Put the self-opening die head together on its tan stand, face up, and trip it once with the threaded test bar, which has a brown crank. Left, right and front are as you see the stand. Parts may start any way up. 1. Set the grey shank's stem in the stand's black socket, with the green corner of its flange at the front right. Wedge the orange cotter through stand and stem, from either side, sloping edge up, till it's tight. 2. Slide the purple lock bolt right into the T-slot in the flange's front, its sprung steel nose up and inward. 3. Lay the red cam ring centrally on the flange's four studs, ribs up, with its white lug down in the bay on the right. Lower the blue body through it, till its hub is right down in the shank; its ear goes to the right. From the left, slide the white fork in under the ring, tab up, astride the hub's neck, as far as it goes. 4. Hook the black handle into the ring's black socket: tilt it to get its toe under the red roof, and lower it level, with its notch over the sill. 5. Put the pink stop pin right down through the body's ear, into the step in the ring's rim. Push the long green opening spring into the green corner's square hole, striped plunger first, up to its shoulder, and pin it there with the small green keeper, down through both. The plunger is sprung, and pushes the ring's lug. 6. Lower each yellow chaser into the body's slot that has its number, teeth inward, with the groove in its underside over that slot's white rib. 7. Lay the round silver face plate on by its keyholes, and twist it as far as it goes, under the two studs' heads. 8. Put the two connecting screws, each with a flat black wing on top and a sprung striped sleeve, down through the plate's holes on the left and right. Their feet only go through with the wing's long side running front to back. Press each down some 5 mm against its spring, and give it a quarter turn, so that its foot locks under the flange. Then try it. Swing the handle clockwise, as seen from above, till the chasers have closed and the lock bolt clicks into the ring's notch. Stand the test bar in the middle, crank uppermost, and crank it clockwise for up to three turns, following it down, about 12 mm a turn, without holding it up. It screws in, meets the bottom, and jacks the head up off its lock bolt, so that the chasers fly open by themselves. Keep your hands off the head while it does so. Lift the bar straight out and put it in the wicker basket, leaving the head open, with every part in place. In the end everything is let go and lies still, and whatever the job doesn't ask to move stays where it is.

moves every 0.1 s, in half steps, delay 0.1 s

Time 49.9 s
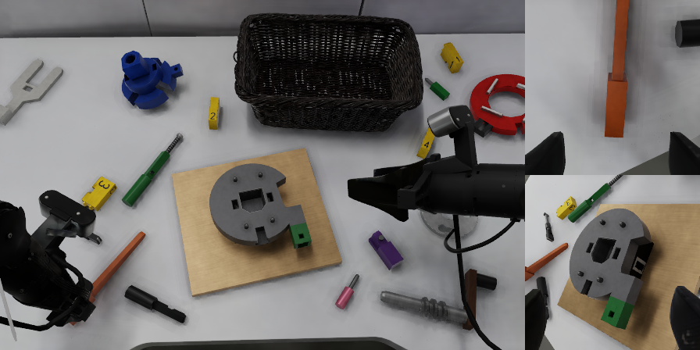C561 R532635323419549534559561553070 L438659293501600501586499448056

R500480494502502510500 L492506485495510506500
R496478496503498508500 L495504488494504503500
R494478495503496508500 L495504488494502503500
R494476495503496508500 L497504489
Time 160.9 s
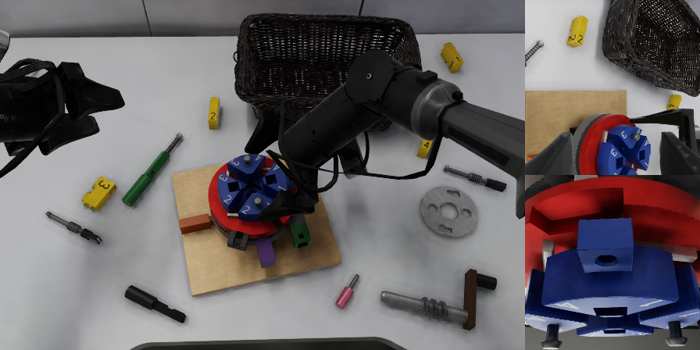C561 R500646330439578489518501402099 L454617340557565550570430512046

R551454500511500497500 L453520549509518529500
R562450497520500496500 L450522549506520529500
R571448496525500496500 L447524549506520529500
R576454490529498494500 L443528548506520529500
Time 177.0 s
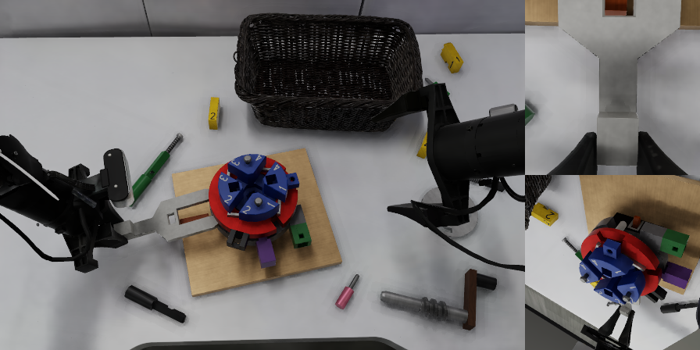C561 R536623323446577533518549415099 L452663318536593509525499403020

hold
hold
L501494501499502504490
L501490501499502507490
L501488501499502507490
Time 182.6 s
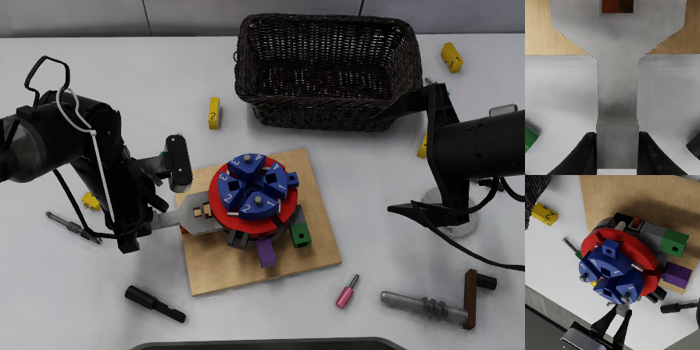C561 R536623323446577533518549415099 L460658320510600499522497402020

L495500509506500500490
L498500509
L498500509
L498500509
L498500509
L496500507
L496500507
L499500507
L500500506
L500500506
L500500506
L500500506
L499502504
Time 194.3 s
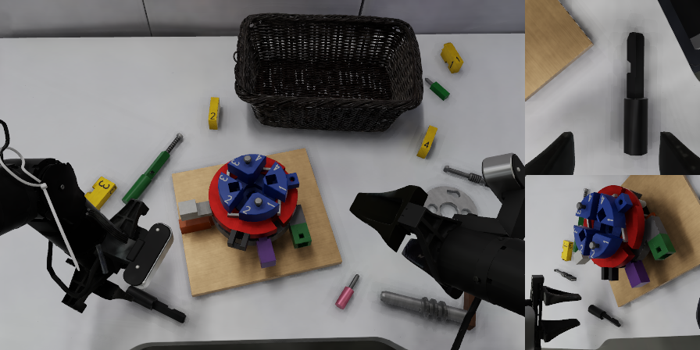C561 R532618302444561556566574485099 L461660301526596492456505410045

R499494501 L485500484494500503500
R500494503 L485500484493500502500
R499494501 L485502484493500502500
R499494501 L484502482493500505500
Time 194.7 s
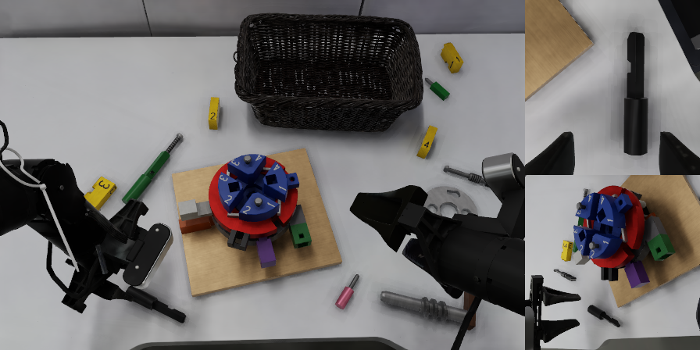C561 R532618302444561556566574485099 L461660301527596492457505410045

R499494501 L484502482493502505500
R499494501 L484502482493502505500
R499494501 L484502482493502505500
R499494501 L484502482493502505500
R499494501 L492522479493500505489
R499494501 L499540475493500505489
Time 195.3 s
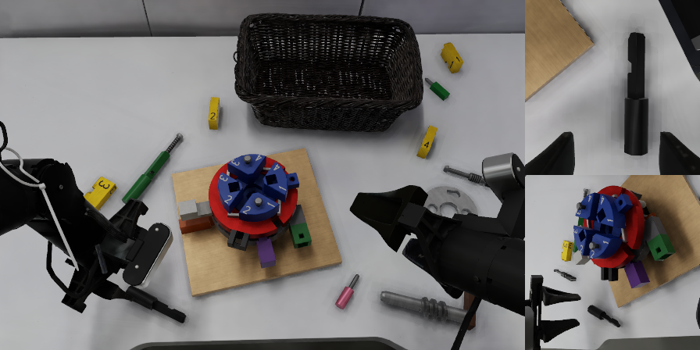C561 R532618302444561556566574485099 L461661301527596492456505410039

R499494501 L497540473493500505493
R499494501 L497542476492498503500
R499494501 L497538476492498503500
R499494501 L497538476492500503500
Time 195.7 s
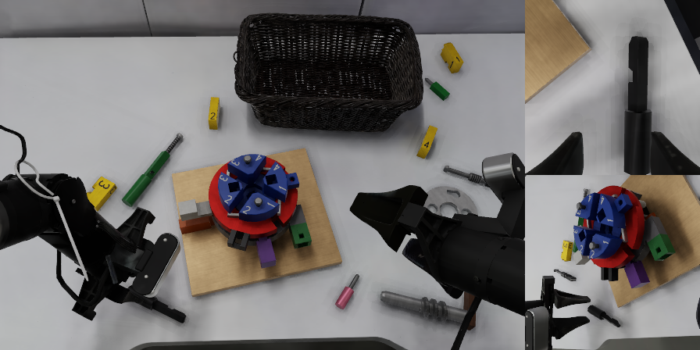C561 R532618302444561556566574485099 L463666300527596493458505409035

R499496501 L495532476492502503500
R499496501 L493526478492502503500
L492524476492502503500
L493526475492502503500
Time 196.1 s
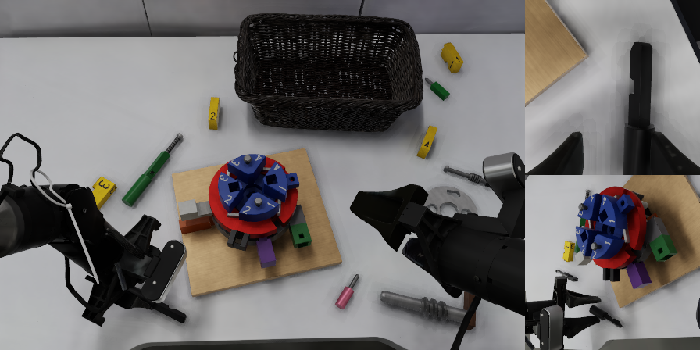C561 R532618302444560557565574485099 L464670300527596493458506409035

L490524475490502505500
L487528475490502505500
L487532475492502506500
L486530477492502506500
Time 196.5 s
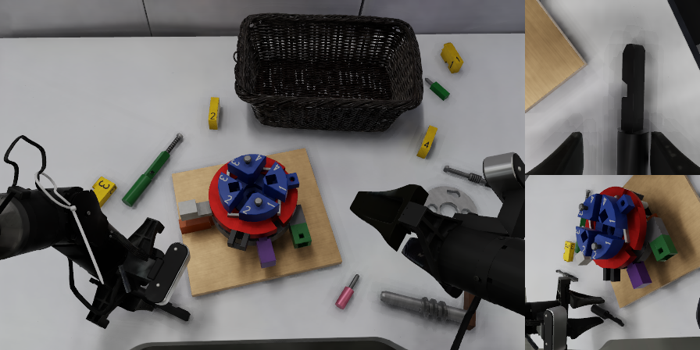C561 R532618302444560557565575485099 L464672299527596493459505409035

L488516478493504505500
L488508478492504503500
L489508476492504503500
L487508475489504503500
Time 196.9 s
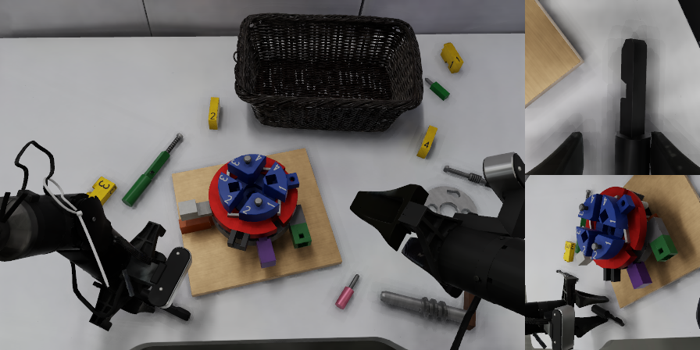C561 R532618302444560557565575485099 L465673300527596494458506409035

L487508475489502503500
L487508475489502503500
L488508478492502503500
L488508478492502503500
L486508477490502505500
L487508475489502503500
L487508475489502503500
L487508475490504505500
L486508477490502505500
L492508479492502503500
L496508483492502503500
L501508484492500503500
L499508483492500503500
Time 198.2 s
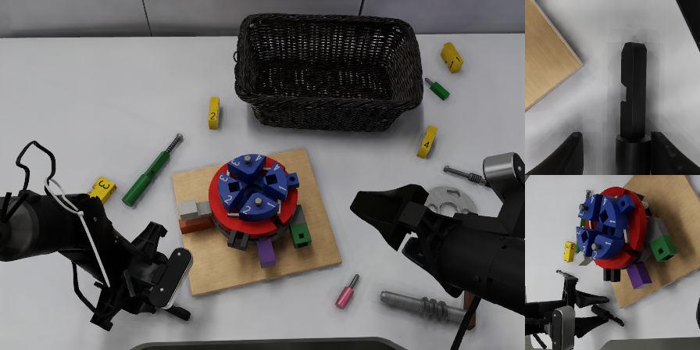C561 R532618302444560557565575485099 L466673300527596494458506410035

L495508485492500503500
L491508483492500503500
L491508483492500503500
L491508483492500503500
L491508483492500503500
L491508483492500503500
L491508483492500503500
L489508485492500503500
L491506486493500505500
L491506486493500505500
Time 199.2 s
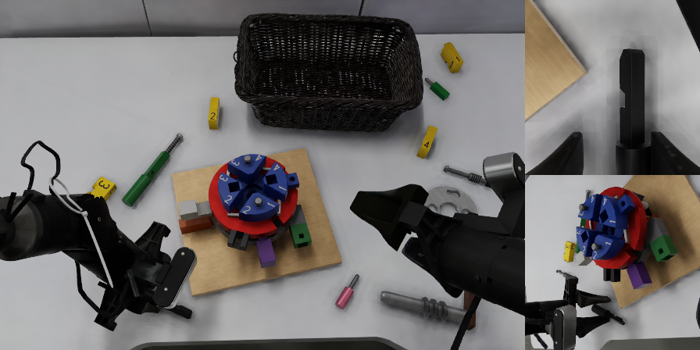C561 R532618302444560557565575485099 L466673300527596494459506409035

L491506486493500505500
L491506486494502503500
L491506486494504503500
L491506486494504503500
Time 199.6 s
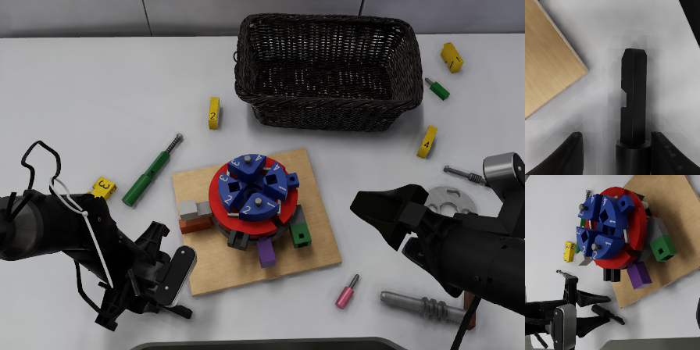C561 R532618302444560557565575485099 L466673300527596493460505408035

L491506486494504503500
L491506486494504503500
L491506486494504503500
L491506486494504503500
L492506488494504503500
L492506488494504503500
L492506488494504503500
L492506488494504503500
L492506488494504503500
L492506488494504503500
L492506488494504503500
L491506486494504503500
L491506486494504503500
L492506488494502503500
L492506488494502503500
L491506486494504503500
L491506486494504503500
L491506486494504503500
L492506488494504503500
L492506488494504503500
L491506486494504503500
L492506488
L489506488
L489506488
L491506486
L491506486
L489506488
L491506489
L492506488
L491506486
L491506486
L489506488
L491506486
L491506486
L489506488
L491506486
L486506482493502505500
L482508478492502506500
L482508478492504506500
L480508474490504508500
L477508471489504509500
L477508471489504509500
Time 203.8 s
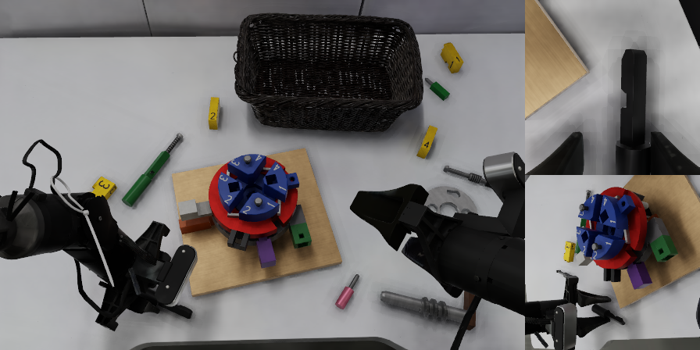C561 R532618302444560557565575485099 L466674299526596493461504408035

L477508471489506509500
L479508473490506508500
L480508474492506506500
L482508475492508506500
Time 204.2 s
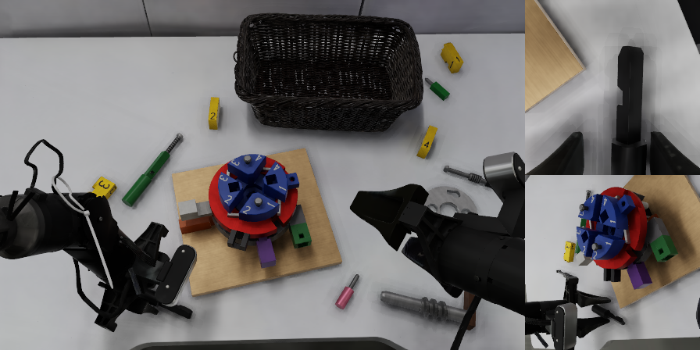C561 R532618302444560557565575485099 L466674299525596492462503408035

L482508475492508506500
L482508475492506506500
L482508475492506506500
L482508475492506506500
L482508475492506506500
L483508474492506506500
L483508474492508506500
L482508475492508506500
L482508475492506506465
L482508475492506506465
L485506484496504504479
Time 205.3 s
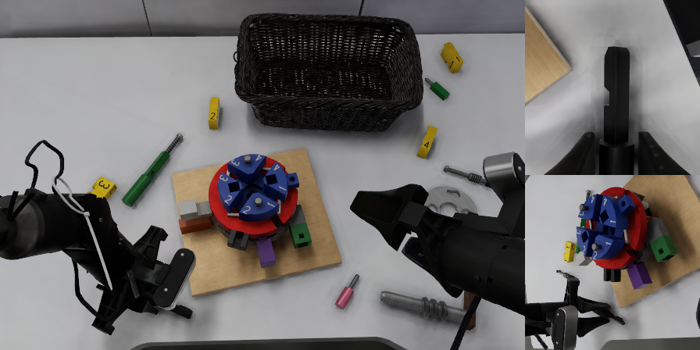C561 R532618302444560557565575485099 L465674297524596490460500408017

L484506485497504506483
L485506487497504506483
L486506485496504504483
L487494488497504503490
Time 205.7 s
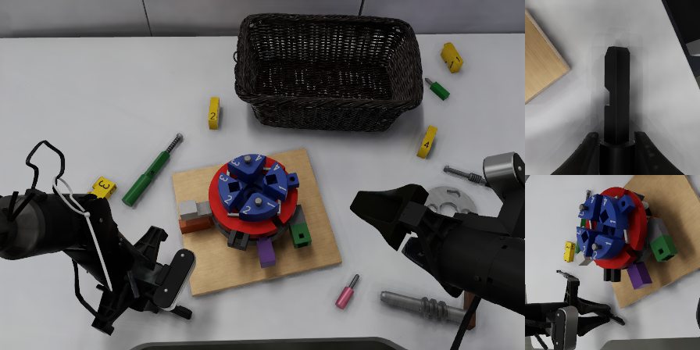C561 R532618302444560557565575485099 L465674297524597490460500408017

L487484488
L488466489497504503490
L490448491
L493440496
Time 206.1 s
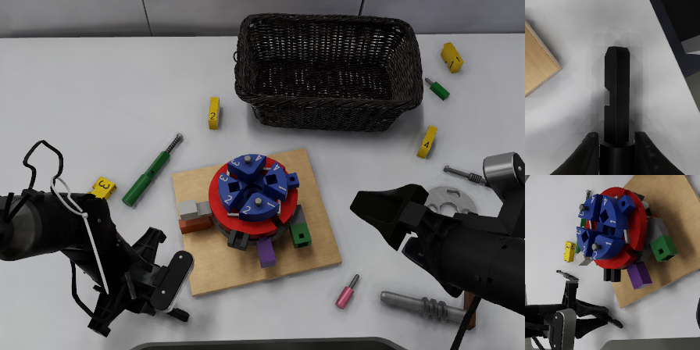C561 R532618302444560557565575485099 L464670296523597488458498409017

L496438499
L496456499
L494474497
L494486497
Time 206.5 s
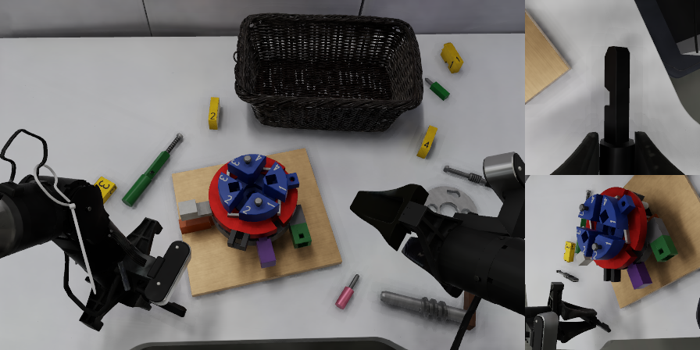C561 R532618302444560557565575485099 L464665296523597488459498409017

L493488499
L494488500
L494488500
L494488500
L494488500
L494488500
L496490499
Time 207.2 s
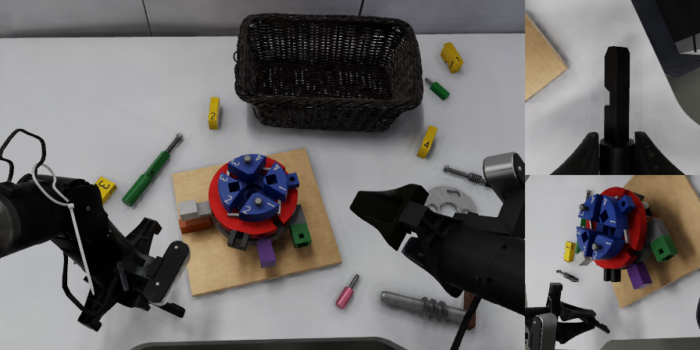C561 R532618302444560557565575485099 L464664296522597488458498409017

L497494500
hold
hold
hold
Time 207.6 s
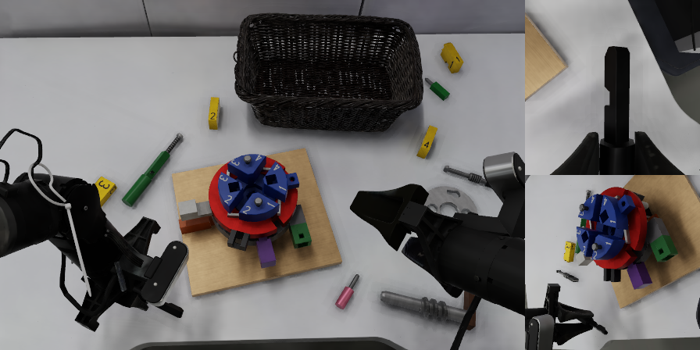C561 R532618302444560557565575485099 L464663296522597488458498409017

L503494503497490500490
L507490504496482499490
L514484505491470498490
L519480506490462493490
L524476506487454494490
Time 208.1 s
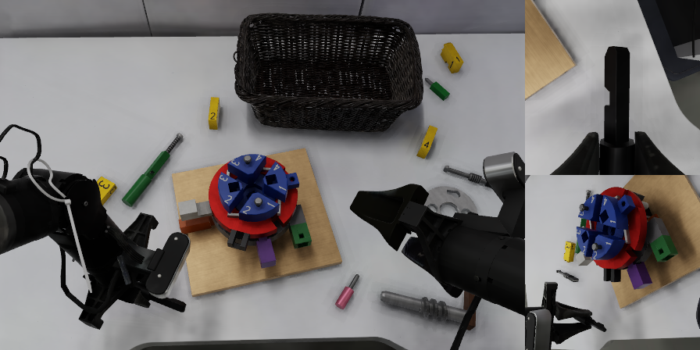C561 R532618302444560557565575485099 L465662297524596488469496405017

L527474506487452491490
L530472506484450491490
L530472506482450490490
L530470506482450490490
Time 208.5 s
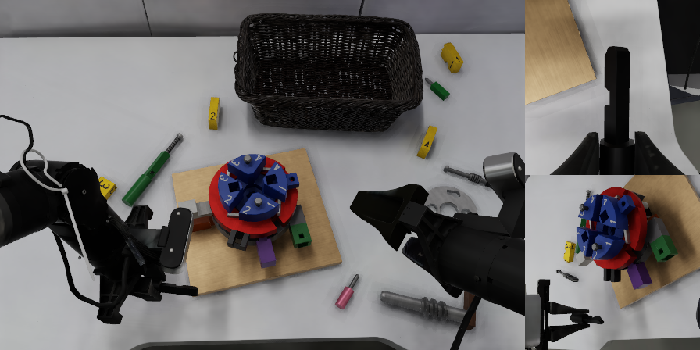C561 R532618302444560557565575485099 L469657298531594488497488401017

L530470506482450490490
L529468507480450490490
L529468507480452490490
L530468506477452490490
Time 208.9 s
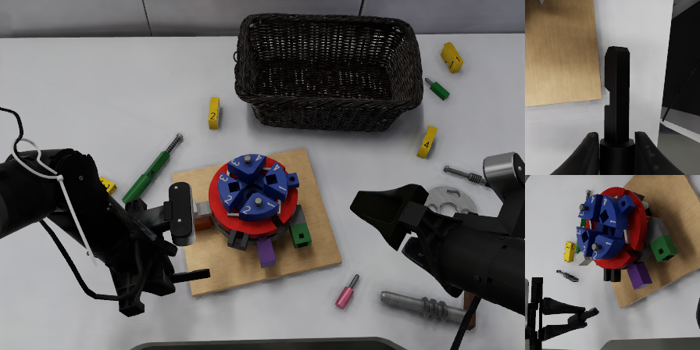C561 R532618302444560557565575485099 L473653298537592487519479404017

L530470506477452490490
L530472506475452491490
L527474506475454491490
L527474506474454493490
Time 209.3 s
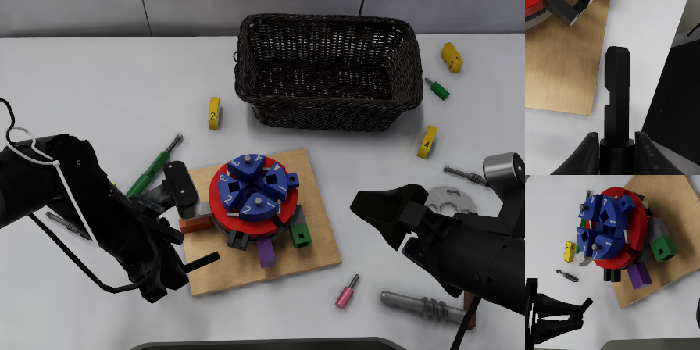C561 R532618302444560557565575485099 L477649299543589486541467415017

L527476503473456491490
L527480503470456492490
L527482503470456492490
L526484504467456495490
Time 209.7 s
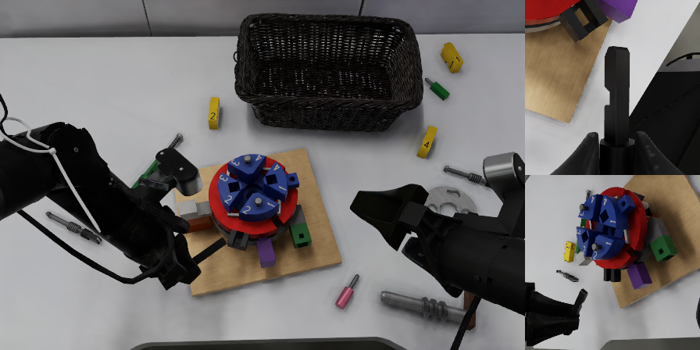C561 R532618302444560557565575485099 L480645299549586485558455432017

L526488504467458495490
L524490503466458496490
L524490503466460496490
L524490503463460496490
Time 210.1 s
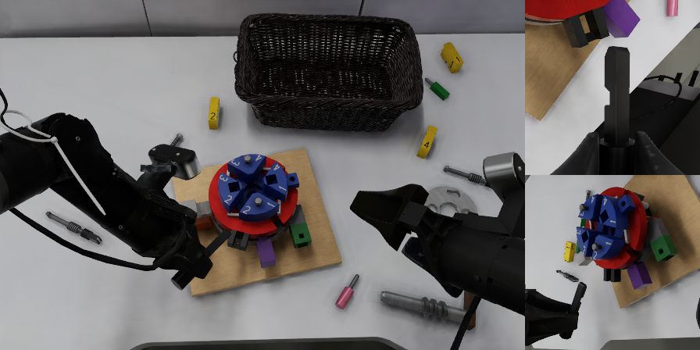C561 R532618302444560557565575485099 L484643300554582482572444458017

L526490504463460496490
L526490504463460496490
L526488504463460496490
L523488504464464498490
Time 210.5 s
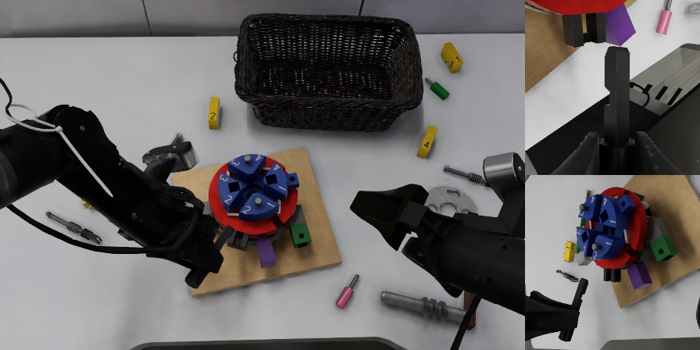C561 R532618302444560557565575485099 L487641300558579479577439482017

L522490506464466498490
L520494505470472497490
L517498505473474497490
L515508508480482498490
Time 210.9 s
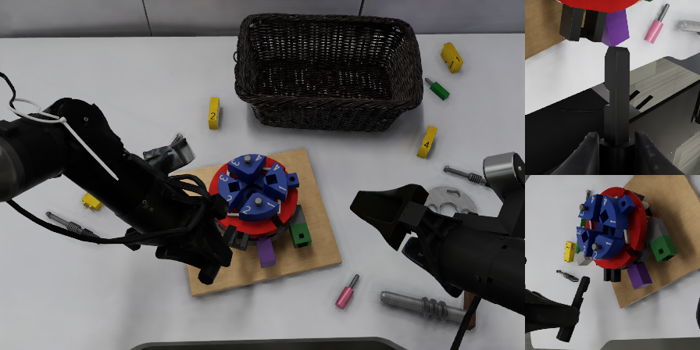C561 R532618302444560557565575485099 L490640300561575476578438505017

L512516508486488498490
L509518508491492498490
L507518507497494497490
L505520507
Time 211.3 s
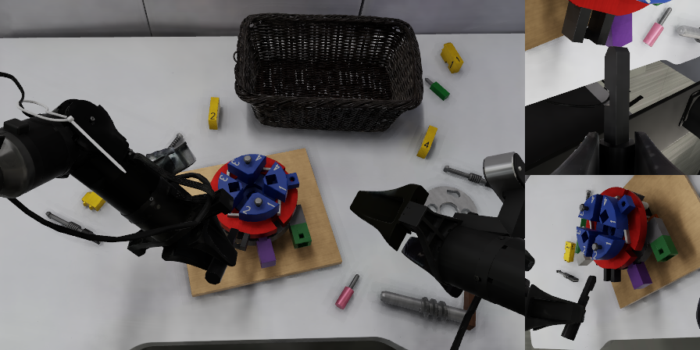C561 R532618302444560557565575485099 L491642300562574474578439512017

L503524508
L502526507
L503520506
L503514506
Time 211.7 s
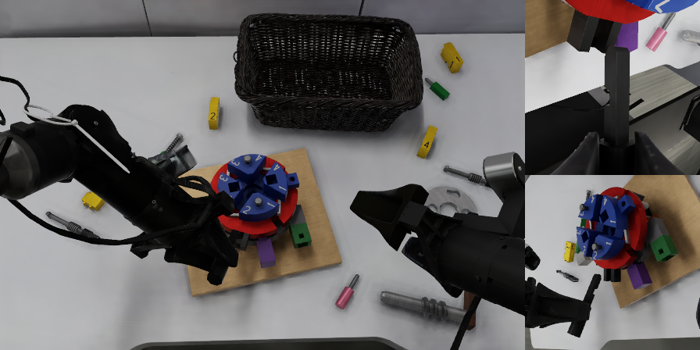C561 R532618302444560557565575485099 L491644301562574474578439512017

L503508506
L502508504
L502508504
L502508504
L502508504
L502508504
L502506504
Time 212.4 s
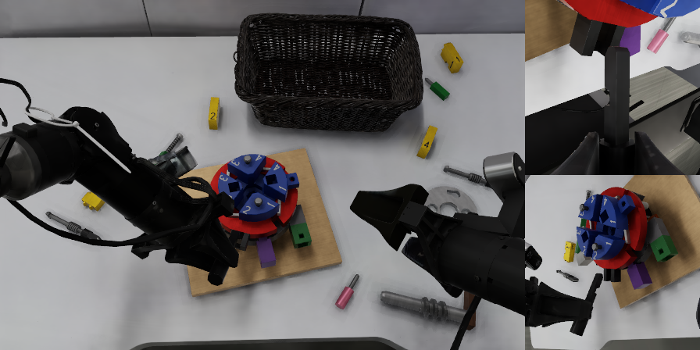C561 R532618302444560557565575485099 L491645301563574475578438513017

L501504501
hold
hold
hold
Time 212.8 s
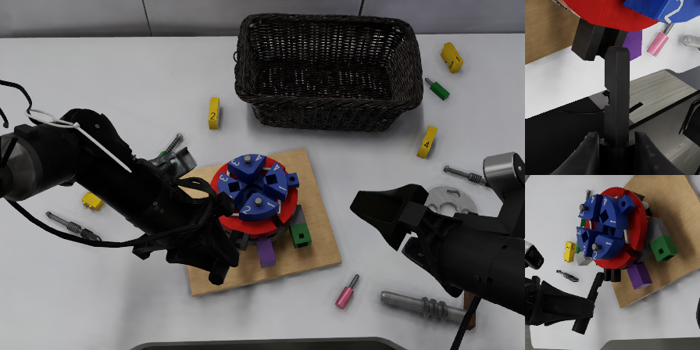C561 R532618302444560557565575485099 L491645301563573475577438513017

hold
L503506497497502500490
L504510496
L505510494
L504504496
L503502497
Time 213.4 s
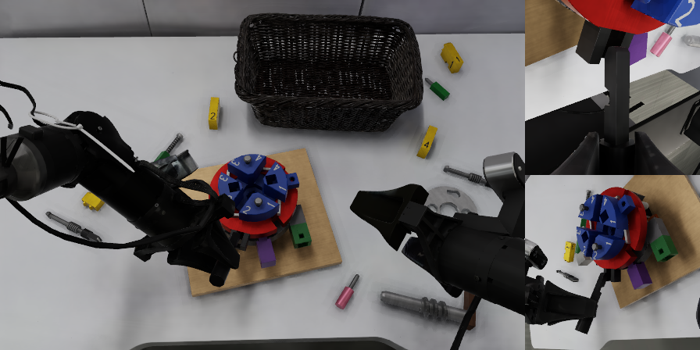C561 R532618302444560557565575485099 L491647301563573474577438514017

hold
hold
hold
L501500496
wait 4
L503500497
L504502496500502500490
L503504497
L503504500
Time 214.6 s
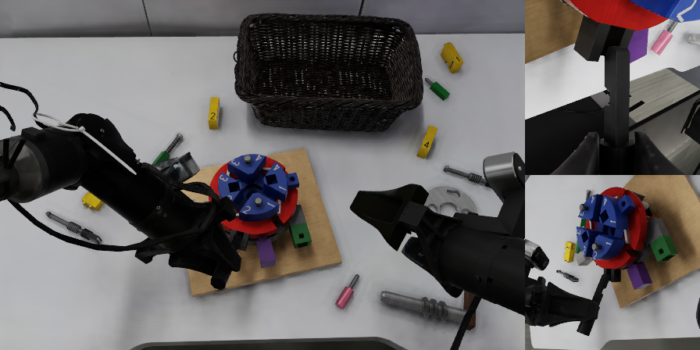C561 R532618302444560557565575485099 L492647300563573474578438513017

L503506500
L503506500
L501506501
L501506501
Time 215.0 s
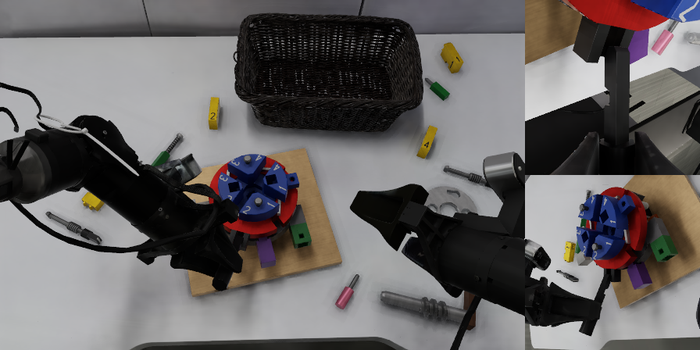C561 R532618302444560557565575485099 L492647300563573474577438513017

L499508501
L499510501
L499512501
L497514503
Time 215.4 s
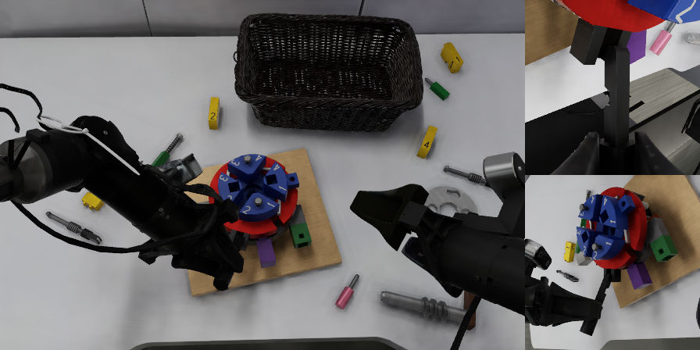C561 R532618302444560557565575485099 L493648300563573474577437512017

L496514502
L496512502
L496512502
L496512502
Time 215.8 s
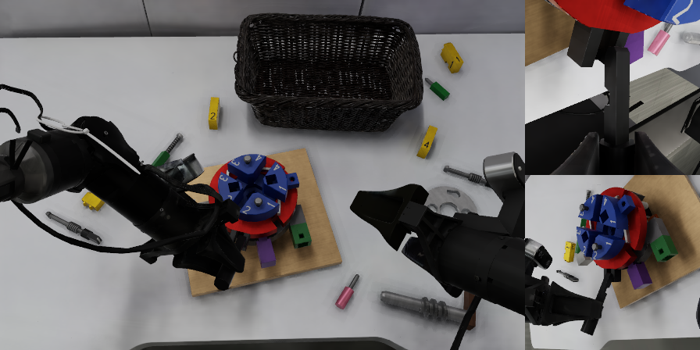C561 R532618302444560557565575485099 L493648300564572474576437512017

L496512502
L496512502
L494512500
L494510500
L494510500
L496510499
L496510499
L494510500
L494508500
L496508499
L496510499
L494510500
L494510500
L496506499
L499504499500496503490
L497502500
L494502500
L493504502
L492504500
L490504502
L490506502
L490506502
L489508501
L489508501
L489510501
L490508502
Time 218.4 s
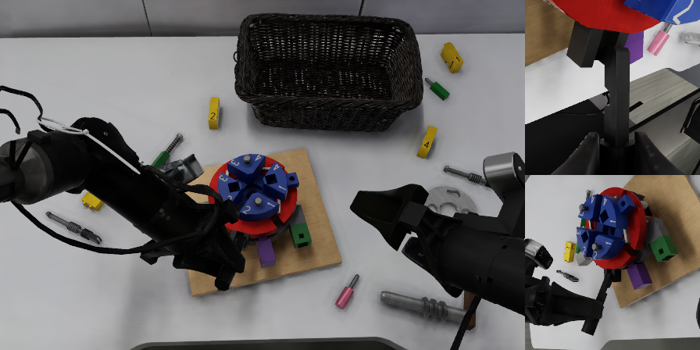C561 R532618302444560557565575485099 L493648300564572474576436512017

L490508502
L490508502
L490508502
L490508502
L490508502
L490508502
L490508502
L492508500
L490508502
L490508502
L492508500
L492508500
L490508502
L490508502
L487506502500498503490
L485504502501500501490
L485504502
L486504501
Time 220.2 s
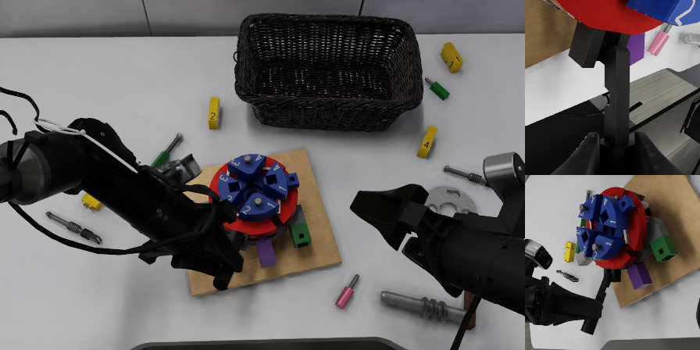C561 R532618302444560557565575485099 L492648301565572475576435511017

L487504499
L487504499
L487504499
L490502499
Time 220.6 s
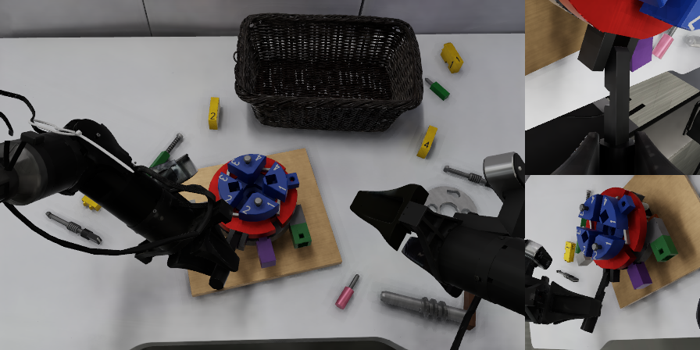C561 R532618302444560557565575485099 L491649301564573475576436511017

L493500502
L492500500
L492502500
L492502500
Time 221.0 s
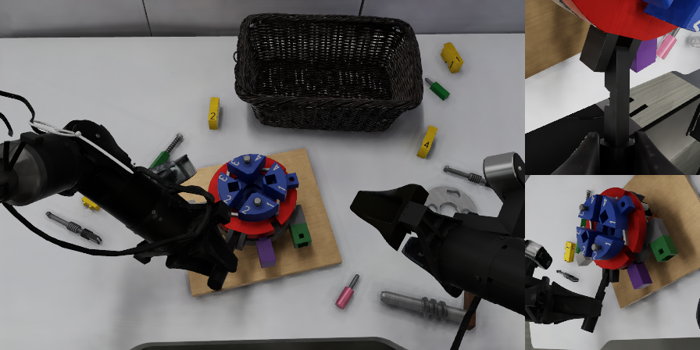C561 R532618302444560557565575485099 L490649301564573475576436510017

L494504500
L497504500
L497504500
L497504500
L497504500
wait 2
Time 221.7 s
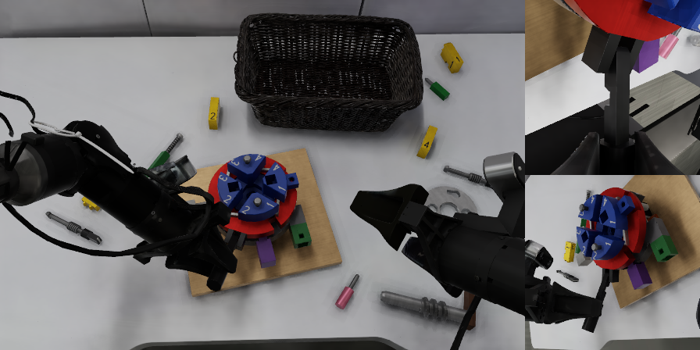C561 R532618302444560557565575485099 L490650301564573475576436510017

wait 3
L497500503497500500490
L497502506496504502490
L498504509496506502490
L499504513496506502490
L501506514501506501490
L501508514506506500490
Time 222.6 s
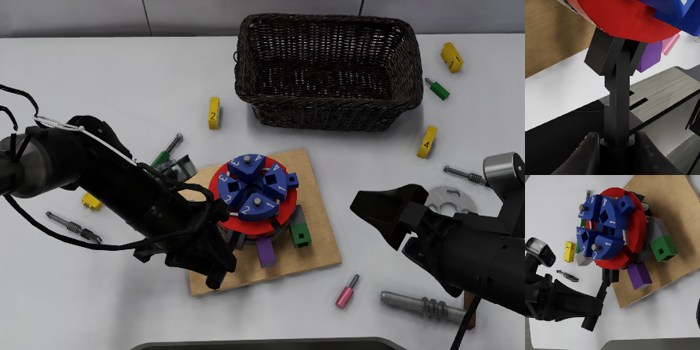C561 R532618302444560557565575485099 L490650302564571471576436512017

L501510511508504500490
L502510510510504498490
L502512510510502498490
L502512507510502498490
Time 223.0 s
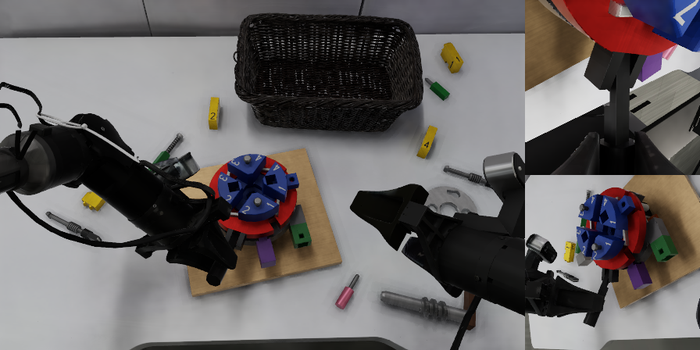C561 R532618302444560557565575485099 L490651303564572473576435508017

L502512507510500498490
L502512504508500500490
L502512504508502500490
L500512503508502500490
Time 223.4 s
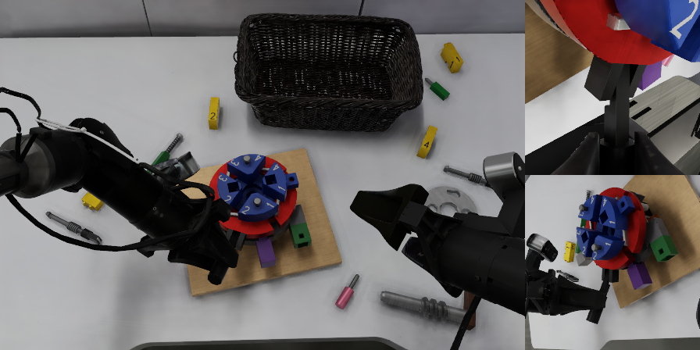C561 R532618302444560557565575485099 L491652304565572475575434505017

L500512500510502498490
L500514500510500498490
L500512500508502500490
L501508499508502500490
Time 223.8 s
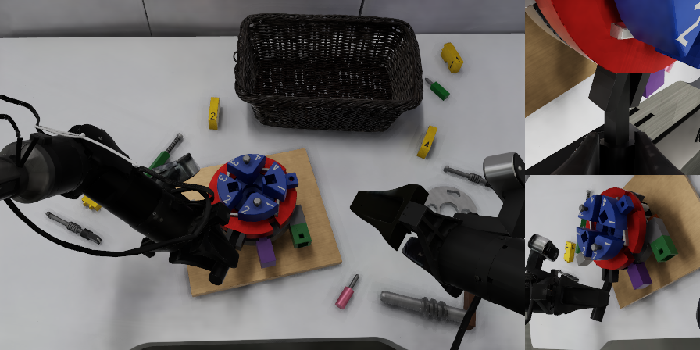C561 R532618302444560557565575485099 L491654304566572478574433503017

L501506499506502500490
L501504499
L501504499
L500504497
